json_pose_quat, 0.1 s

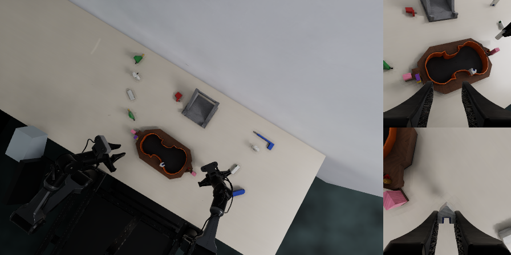R 339 -226 77, 17 25 -95, 79 -61 -2, 20. L 228 186 253, 51 -46 -73, -42 -87 25, 38. Camera 399 -84 1314, 7 5 -100, 50 -86 -1
{"right": {"position": [0.339, -0.226, 0.077], "rotation": [0.078, -0.888, -0.434, -0.134], "gripper": 0.020}, "left": {"position": [0.228, 0.186, 0.253], "rotation": [0.194, 0.915, -0.162, 0.314], "gripper": 0.038}}

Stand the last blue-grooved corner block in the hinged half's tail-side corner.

{"right": {"position": [0.349, -0.195, 0.090], "rotation": [0.069, -0.901, -0.409, -0.124], "gripper": 0.000}}
